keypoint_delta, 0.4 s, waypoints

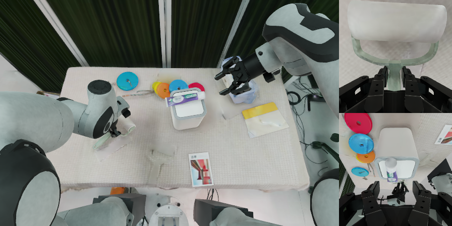R 196 598 364, -67 73 -12, 17 -1 -99, 58. L -262 814 244, -15 98 -15, 69 0 -73, 24. Camera 874, 0 92 38, 100 0 0

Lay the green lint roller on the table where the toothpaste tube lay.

R500500500501500496499500504 L499532502484500519517500485
